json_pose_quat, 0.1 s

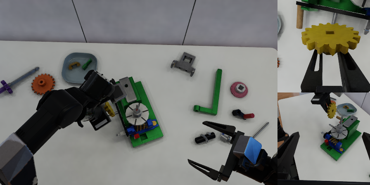R 188 -138 303, 41 88 -23, 90 -43 -1, 96. L 311 125 155, 32 -16 -94, -82 -55 -18, 24. Camera 71 4 894, 38 1 -93, 3 -100 0
{"right": {"position": [0.188, -0.138, 0.303], "rotation": [0.335, -0.664, -0.419, -0.522], "gripper": 0.096}, "left": {"position": [0.311, 0.125, 0.155], "rotation": [0.007, -0.861, 0.476, -0.180], "gripper": 0.024}}

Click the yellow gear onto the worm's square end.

{"right": {"gripper": 0.097}, "left": {"position": [0.283, 0.124, 0.132], "rotation": [0.021, -0.849, 0.508, -0.144], "gripper": 0.000}}
